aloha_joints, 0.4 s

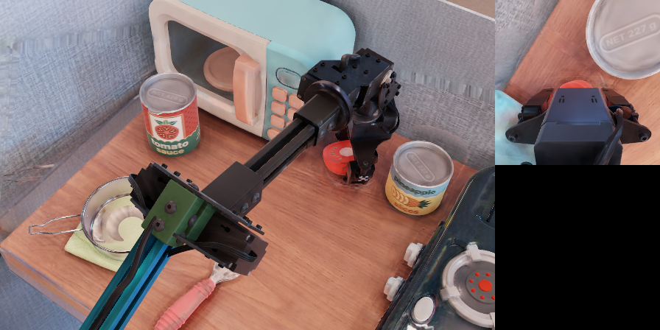R joints -4 62 -55 4 75 46, 501 -20 24, 14 5 -99, -77 -62 -14, 52. Camera 38 -186 610, 51 35 -79, 57 -82 0
[-0.062, 1.081, -0.957, 0.074, 1.302, 0.801, 1.00]

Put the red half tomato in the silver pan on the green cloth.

[-0.061, 1.064, -0.919, 0.075, 1.266, 0.792, 0.93]
